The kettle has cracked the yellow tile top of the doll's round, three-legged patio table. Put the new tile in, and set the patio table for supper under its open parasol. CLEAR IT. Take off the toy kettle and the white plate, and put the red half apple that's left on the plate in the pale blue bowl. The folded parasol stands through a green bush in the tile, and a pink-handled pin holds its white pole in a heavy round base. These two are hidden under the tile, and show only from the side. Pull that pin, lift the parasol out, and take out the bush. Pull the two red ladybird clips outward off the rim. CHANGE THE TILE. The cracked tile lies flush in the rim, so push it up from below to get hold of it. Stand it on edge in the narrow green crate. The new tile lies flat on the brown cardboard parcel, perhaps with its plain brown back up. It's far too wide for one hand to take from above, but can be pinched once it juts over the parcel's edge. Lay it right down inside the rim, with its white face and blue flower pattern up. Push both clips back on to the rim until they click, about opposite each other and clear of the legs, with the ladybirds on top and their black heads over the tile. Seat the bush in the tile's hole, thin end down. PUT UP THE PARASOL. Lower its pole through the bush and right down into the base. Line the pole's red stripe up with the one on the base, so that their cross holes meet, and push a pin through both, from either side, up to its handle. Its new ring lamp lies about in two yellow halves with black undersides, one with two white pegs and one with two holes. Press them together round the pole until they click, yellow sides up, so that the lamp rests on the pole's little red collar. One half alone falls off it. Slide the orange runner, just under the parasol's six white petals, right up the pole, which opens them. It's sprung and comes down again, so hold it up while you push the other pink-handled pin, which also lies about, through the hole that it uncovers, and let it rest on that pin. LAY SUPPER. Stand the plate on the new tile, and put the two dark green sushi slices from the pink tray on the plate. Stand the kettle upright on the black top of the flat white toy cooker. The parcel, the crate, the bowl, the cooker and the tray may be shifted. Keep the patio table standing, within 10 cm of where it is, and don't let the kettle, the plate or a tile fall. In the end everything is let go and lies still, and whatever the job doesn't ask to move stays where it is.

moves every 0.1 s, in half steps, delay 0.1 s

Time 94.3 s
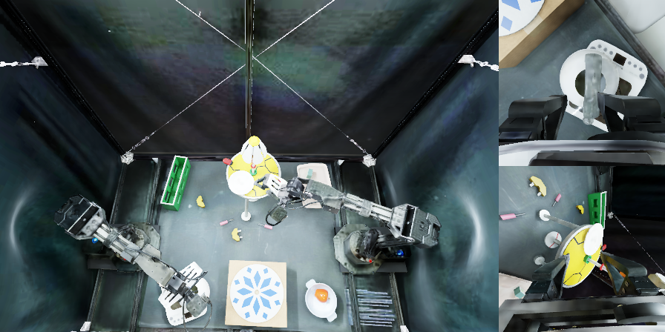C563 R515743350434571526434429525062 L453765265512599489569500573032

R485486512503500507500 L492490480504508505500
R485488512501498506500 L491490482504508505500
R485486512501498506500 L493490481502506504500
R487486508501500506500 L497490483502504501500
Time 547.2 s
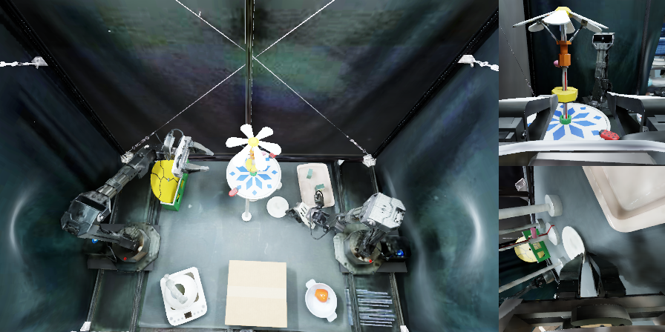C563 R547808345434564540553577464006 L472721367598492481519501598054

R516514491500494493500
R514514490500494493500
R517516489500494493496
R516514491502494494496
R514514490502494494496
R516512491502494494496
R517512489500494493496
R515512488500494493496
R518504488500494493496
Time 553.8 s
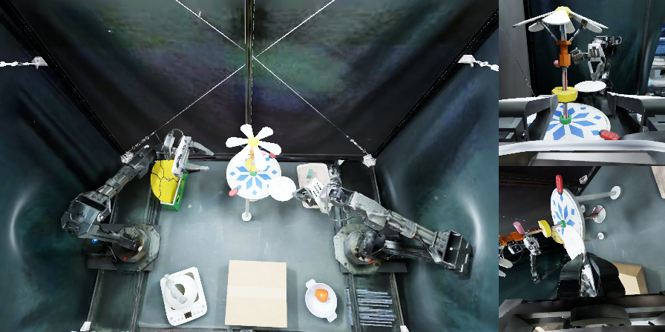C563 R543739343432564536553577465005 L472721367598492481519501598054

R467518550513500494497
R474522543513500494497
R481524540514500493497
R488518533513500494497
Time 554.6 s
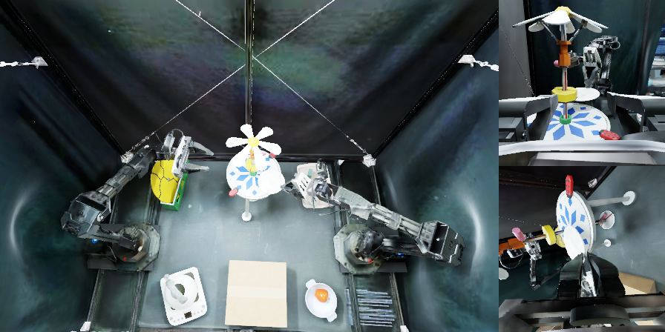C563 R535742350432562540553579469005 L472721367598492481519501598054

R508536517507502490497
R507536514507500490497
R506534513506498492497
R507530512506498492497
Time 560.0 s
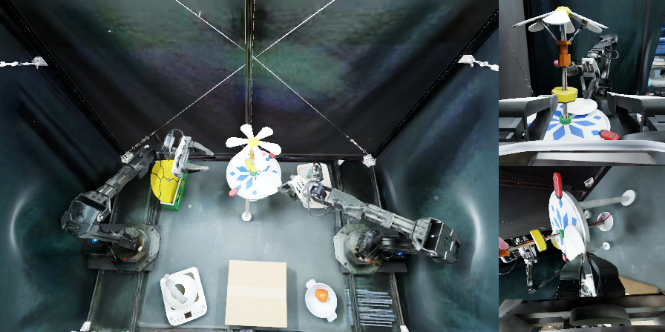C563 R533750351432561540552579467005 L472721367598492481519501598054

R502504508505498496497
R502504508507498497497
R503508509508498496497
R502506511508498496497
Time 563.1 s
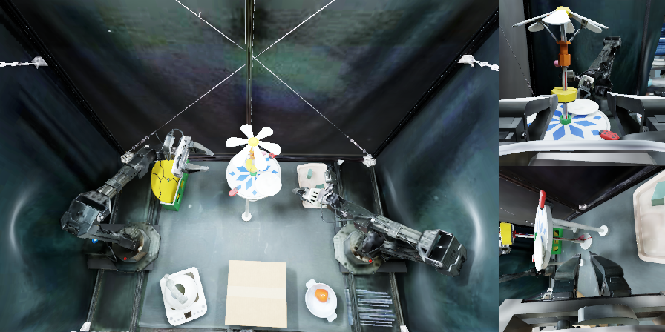C563 R552769356434552554565576506015 L472721367598492481519501598054

R556578528540492469500
R560576525540494469500
R563572520537498467500
R565568517535500466500
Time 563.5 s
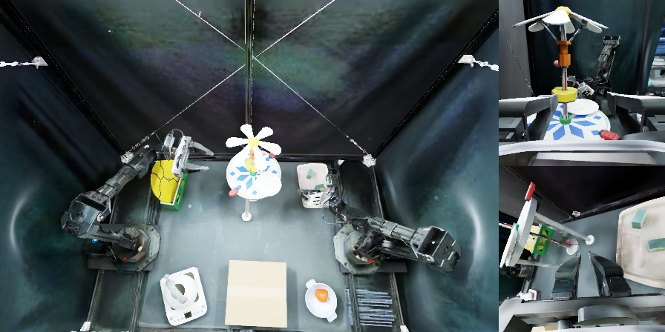C563 R559778361439548563575561526015 L472721367598492481519501598054

R566564513533502464500
R568560509532504463500
R569554508528506461500
R569550505525506459500
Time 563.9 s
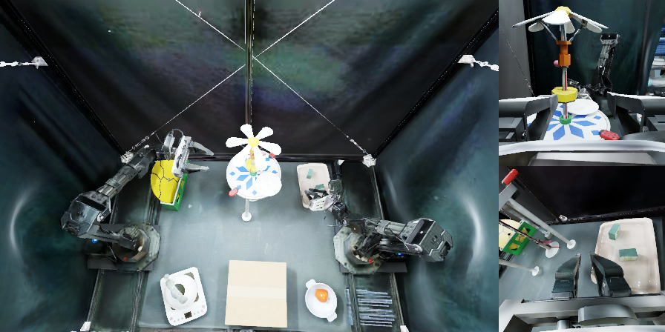C563 R569786365450545574585540534015 L472721367598492481519501598054

R549536499517504471500
R545530497513504473500
R545528497513504470500
R547526498511504469500
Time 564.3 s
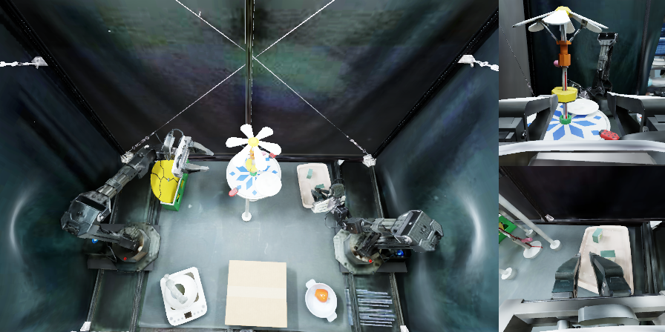C563 R577790367461543582592522533015 L472721367598492481519501598054

R535522494508502477500
R532520492506500480500
R529518493504500479500
R530518491504500479500
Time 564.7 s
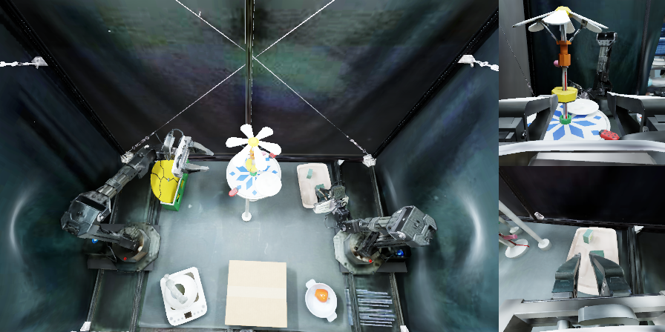C563 R582791368469542585595511530015 L472721367598492481519501598054

R527516492503500481500
R527518492503500481500
R527516492503500481500
R527514492504500479500
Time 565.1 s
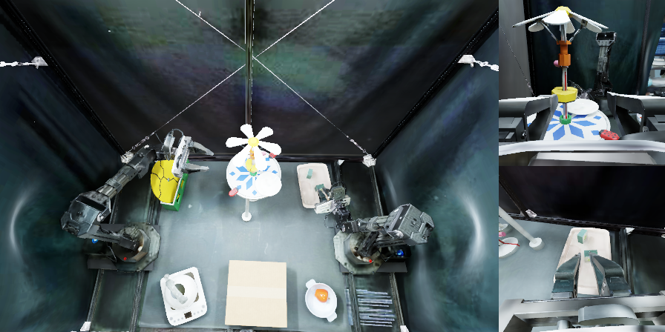C563 R585792368474541587596504527015 L472721367598492481519501598054

R521514490504498483500
R514512490501494488500
R514512490499494490500
R513512492498496492500
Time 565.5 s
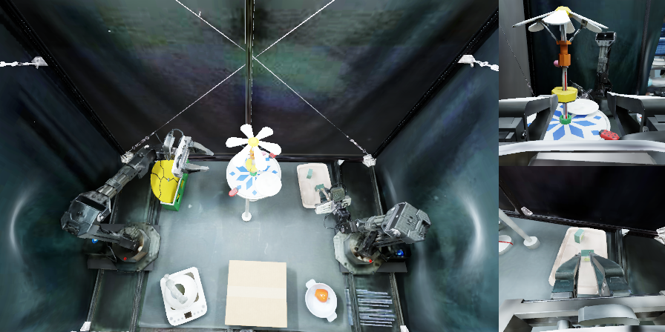C563 R586792368477541588597499526015 L472721367598492481519501598054

R513512492498496492500
R513512492499496490500
R514510490499496490500
R516512491498496492500
R513510492500496493500
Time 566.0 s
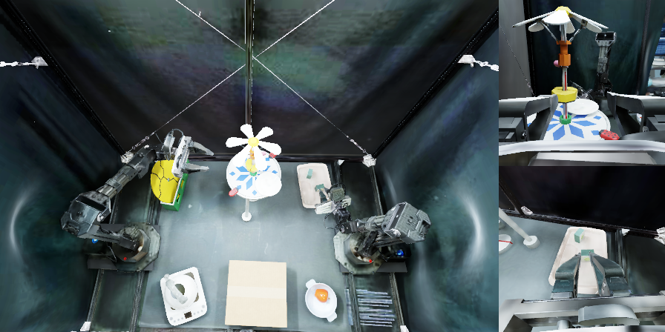C563 R587793368477541588597499526015 L472721367598492481519501598054

R516510491500496493500
R513510492500496493500
R513512492498498492500
R516512491498498492500
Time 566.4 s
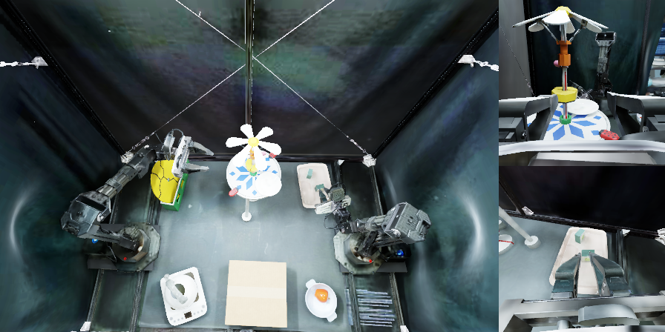C563 R586792368476541588596499526015 L472721367598492481519501598054

R516512491498496492500
R511512491499494490500
R510510492498496492500
R513510492498496492500
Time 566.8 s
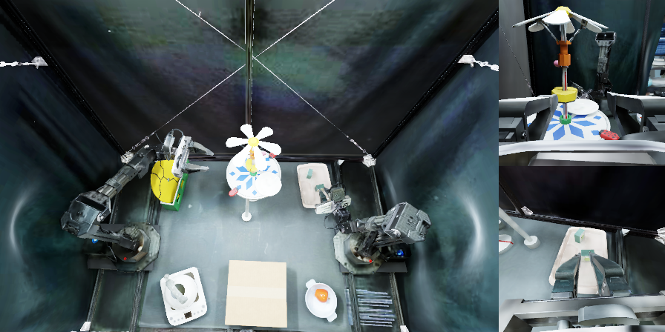C563 R586793368476541588596499526015 L472721367598492481519501598054

R513510492500496493500
R514510493501498491500
R514510493501498491500
R514512490498496492500
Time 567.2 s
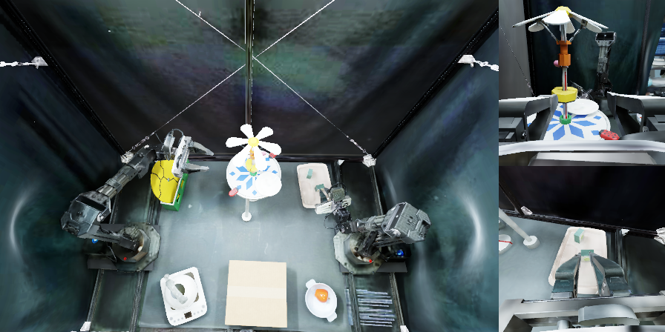C563 R587793368477541588597499526015 L472721367598492481519501598054

R509512489498494492500
R511510491498494492500
R511510491498496492500
R513510492500496493500
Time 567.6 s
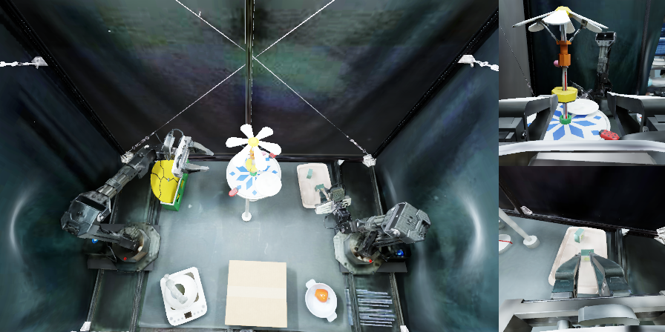C563 R587793368477541588597499526015 L472721367598492481519501598054

R513510492500496493500
R513510492498496492500
R513512492498496492500
R513510492500496493500
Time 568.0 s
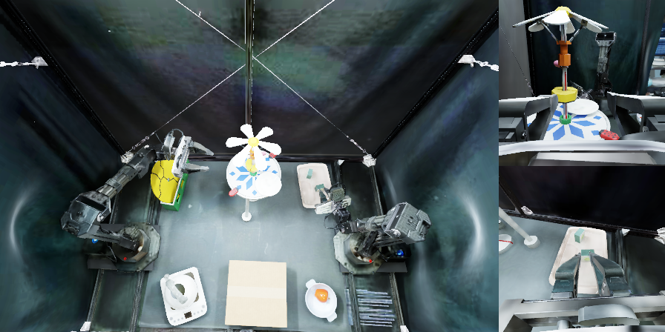C563 R586793368476541588596499526015 L472721367598492481519501598054

R514512493500498493500
R514510493498498492500
R516512491498496492500
R513510492498496492500
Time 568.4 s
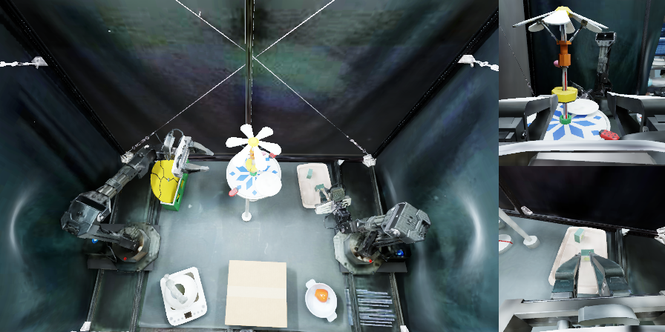C563 R587793368477541588596499526015 L472721367598492481519501598054

R513510492500496493500
R514510493500498493500
R513510492501496491540
R516512491498496492540
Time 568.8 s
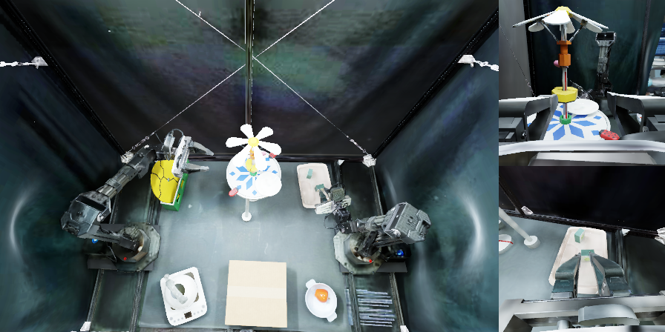C563 R587793368477541588596499526022 L472721367598492481519501598054

R514510490498496492536
R513512492498496492516
R513510492500496493506
R516510491500498493500
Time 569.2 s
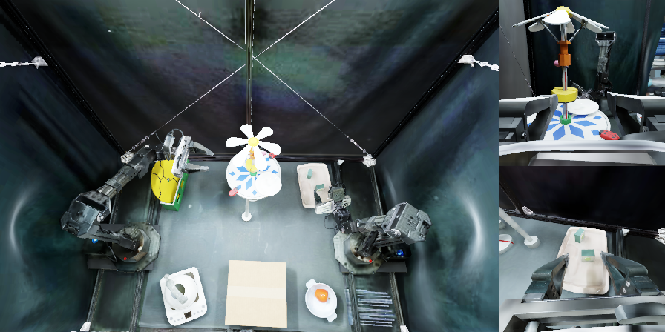C563 R586793368476541588596499527064 L472721367598492481519501598054

R516512491498498492500
R514512490498496492500
R511512491498496492500
R513512492498496492500
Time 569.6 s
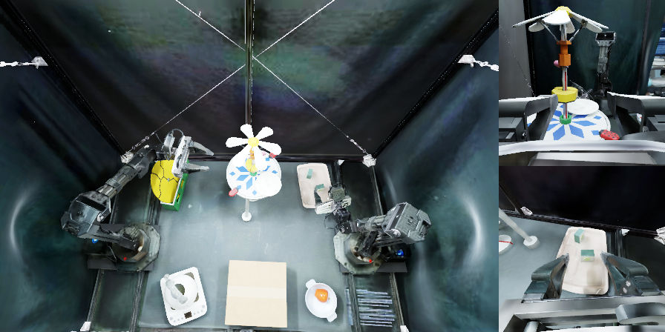C563 R587793368477541588597499526064 L472721367598492481519501598054

R512516496498496492500
R516520498498498492500
R516526506500498493500
R514530512500498493500
R511534517502500494500
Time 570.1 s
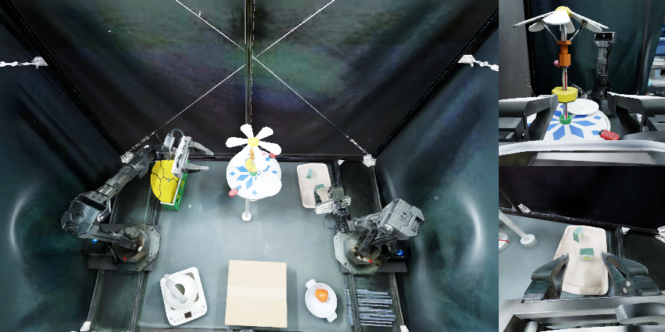C563 R587795369477542588597498526064 L472721367598492481519501598054

R509536516
R506524509
R507522507
R507524504
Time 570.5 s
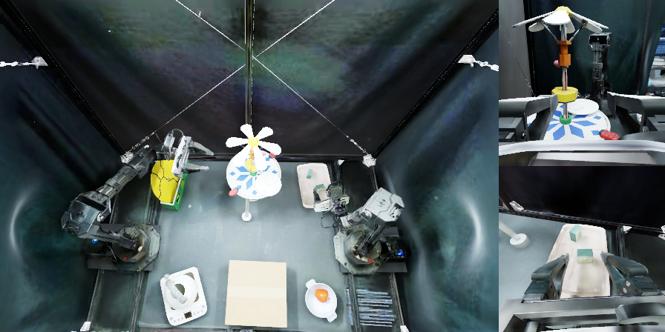C563 R588799372479541589597497524064 L472721367598492481519501598054

R507522504
R506520502
R504520501
R504522501
